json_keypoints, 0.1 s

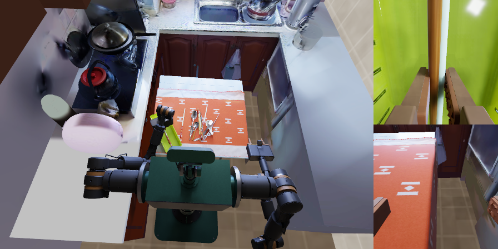R 358 -424 88, 94 1 -34, 1 -100 -2, 72. L 442 186 34, 5 1 -100, 46 -89 1, 9. Camera -177 9 1243, 48 1 -88, 4 -100 1
{"right": {"points": [245.1, -425.6, 128.6, 357.5, -378.0, 88.6, 358.2, -470.0, 86.7]}, "left": {"points": [435.5, 184.9, 153.8, 448.4, 173.5, 34.1, 435.1, 199.3, 33.8]}}

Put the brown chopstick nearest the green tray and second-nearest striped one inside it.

{"right": {"points": [244.1, -426.5, 126.4, 356.6, -379.0, 86.4, 357.2, -471.0, 84.7]}, "left": {"points": [434.3, 186.3, 137.8, 442.5, 180.1, 17.9, 433.2, 197.8, 18.0]}}
